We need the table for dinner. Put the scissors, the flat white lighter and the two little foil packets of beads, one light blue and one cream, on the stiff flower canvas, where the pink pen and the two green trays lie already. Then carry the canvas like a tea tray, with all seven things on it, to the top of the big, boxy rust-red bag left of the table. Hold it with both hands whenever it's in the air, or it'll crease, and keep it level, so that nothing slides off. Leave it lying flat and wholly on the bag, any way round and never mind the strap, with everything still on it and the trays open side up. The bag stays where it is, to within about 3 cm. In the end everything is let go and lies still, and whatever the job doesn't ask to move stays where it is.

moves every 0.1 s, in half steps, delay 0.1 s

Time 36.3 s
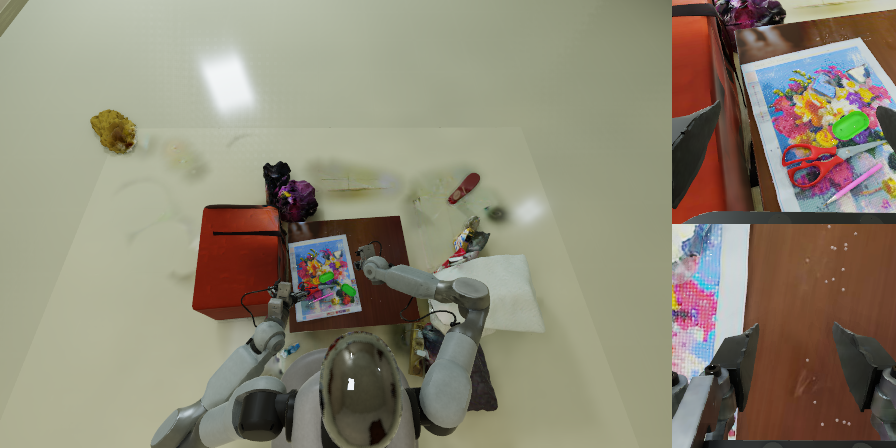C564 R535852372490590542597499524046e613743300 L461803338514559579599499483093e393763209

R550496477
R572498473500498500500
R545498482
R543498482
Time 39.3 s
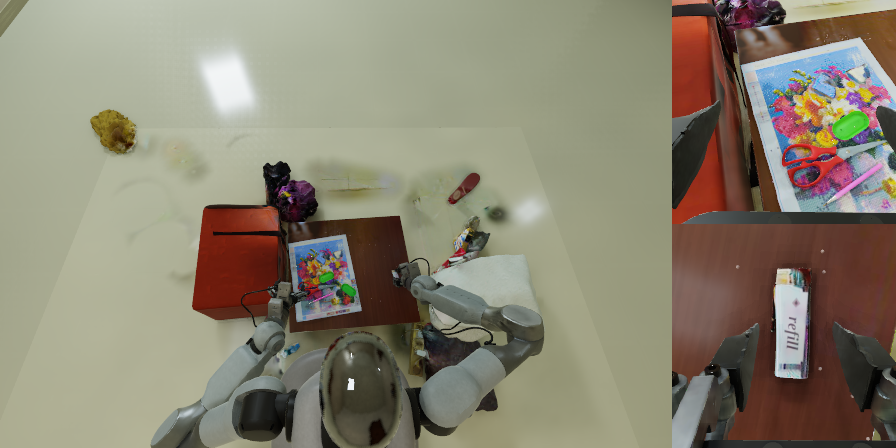C564 R578857355488590541596500528046e639732276 L461803338514559579599499483093e393763209

R496524502
R498514502500500500460
R498504500500500500460
R500500502500500500464
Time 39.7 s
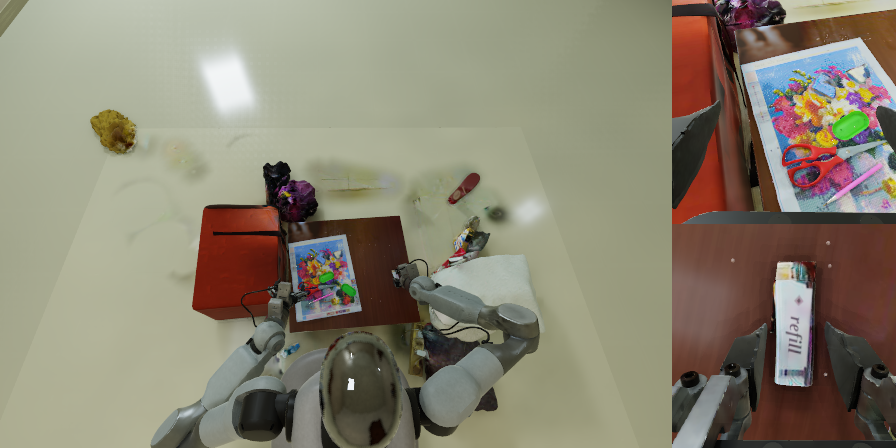C564 R577861355488590541596500528030e637734277 L461803338514559579599499483093e393763209

R498500502500500500477
R498500500500500500477
R498500500500500500477
R498480500
R498460500
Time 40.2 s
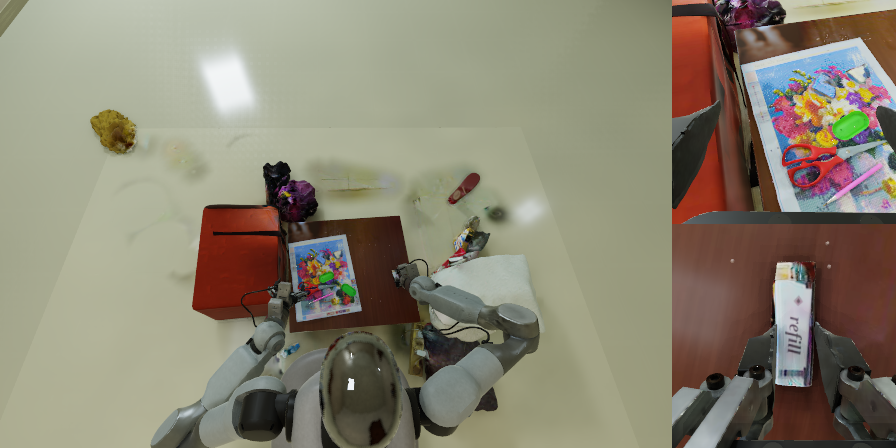C564 R577861355488591541596500528023e638734277 L461803338514559579599499483093e393763209

R484444505
R471442509
R474462506
R488484503
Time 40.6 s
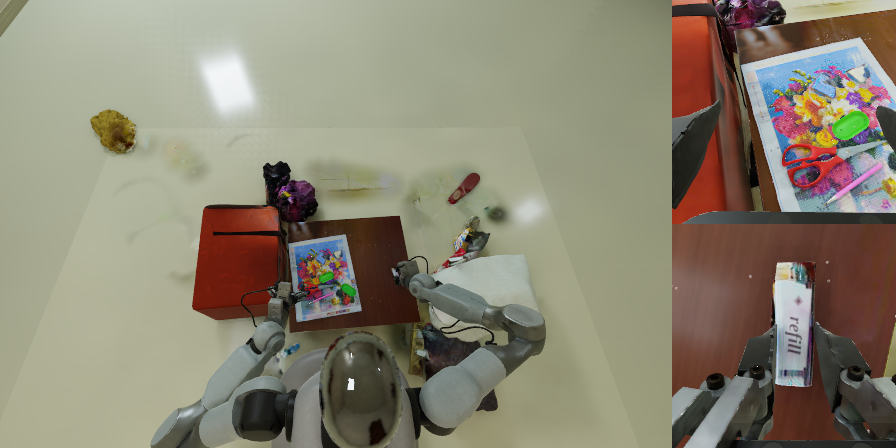C564 R575852355488591541596500528023e639731276 L461803338514559579599499483093e393763209

hold
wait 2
R484498501
R472500505500502500490
R444500507
